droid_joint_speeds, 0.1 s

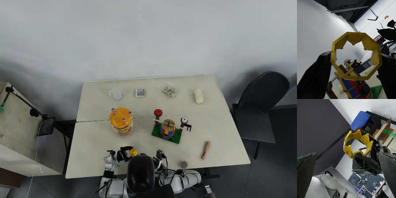R joints -27 -48 77 -22 112 -29 66, 162 -8 180, 33 66 68, 54 46 -71, 75. L joints -13 29 -6 -7 -40 -50 -71, 184 57 205, 1 -87 49, -67 -37 -64, 52. Camera -106 -13 1159, 57 -3 -82, -5 -100 0

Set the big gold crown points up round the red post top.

[0.00, 0.00, 0.00, 0.00, 0.00, 0.00, 0.00, 0.07, -0.19, -0.13, -0.11, 0.07, 0.05, -0.03, -0.04, 0.87]
